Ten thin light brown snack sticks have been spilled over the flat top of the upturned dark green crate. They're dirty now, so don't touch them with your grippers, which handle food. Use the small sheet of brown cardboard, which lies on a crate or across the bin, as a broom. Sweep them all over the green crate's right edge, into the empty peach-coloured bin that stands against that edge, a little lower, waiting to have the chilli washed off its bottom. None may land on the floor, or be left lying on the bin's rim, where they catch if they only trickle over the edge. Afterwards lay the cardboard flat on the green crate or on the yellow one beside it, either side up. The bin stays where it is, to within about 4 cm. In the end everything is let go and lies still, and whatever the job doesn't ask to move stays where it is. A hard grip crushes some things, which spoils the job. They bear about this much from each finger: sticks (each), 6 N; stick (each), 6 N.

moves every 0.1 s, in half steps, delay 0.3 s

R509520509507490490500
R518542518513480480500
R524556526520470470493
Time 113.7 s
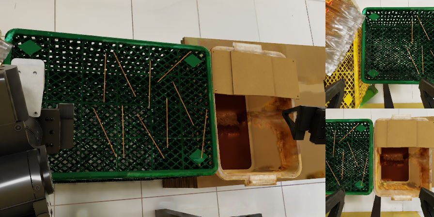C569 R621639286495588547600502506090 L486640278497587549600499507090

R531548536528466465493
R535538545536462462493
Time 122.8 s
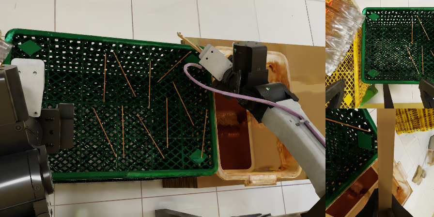C569 R596684325513584553549448569006 L486640278497587549600499507090

R433488465471548525495
R427490462472546528495
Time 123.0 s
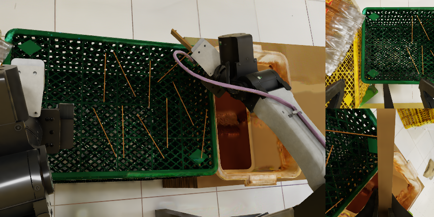C569 R589683323514588546559456567006 L486640278497587549600499507090

R423490462473544531495
R420492463474544532495
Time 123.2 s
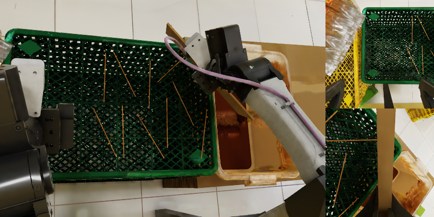C569 R583682323513591539569463563006 L486640278497587549600499507090

R419492464476544533495
R417492465477544535495
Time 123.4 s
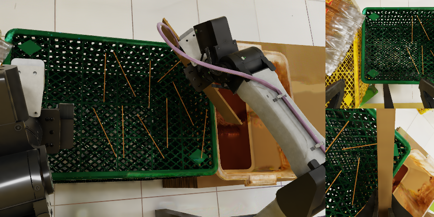C569 R576681321510594533577472557006 L486640278497587549600499507090

R415492469477544535495
R413492472480542534495
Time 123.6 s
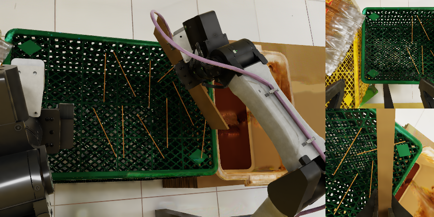C569 R570681320506596527584480550006 L486640278497587549600499507090

R410492473481540535495
R410494473486534531495
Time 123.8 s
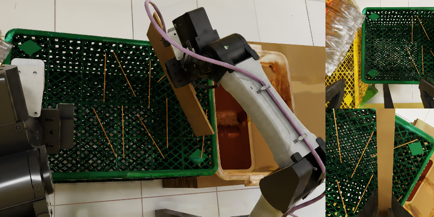C569 R563681318501598522590490542006 L486640278497587549600499507090

R409492475487532529495
R406492480491526525495
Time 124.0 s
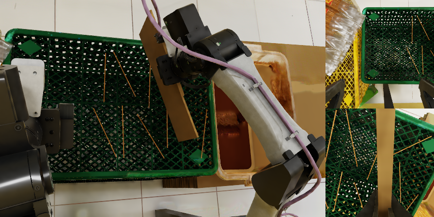C569 R556681317495598519594498533006 L486640278497587549600499507090

R407492483492524523495
R409494484493522521495
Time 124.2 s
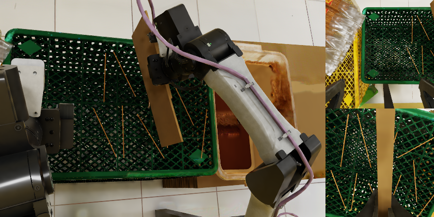C569 R549681315490598517596505526006 L486640278497587549600499507090

R410494486494522520495
R412494487497520519495
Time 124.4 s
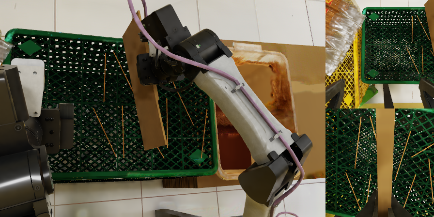C569 R540681313485598516597512519006 L486640278497587549600499507090

R416496487497520519495
R444494491497514514495
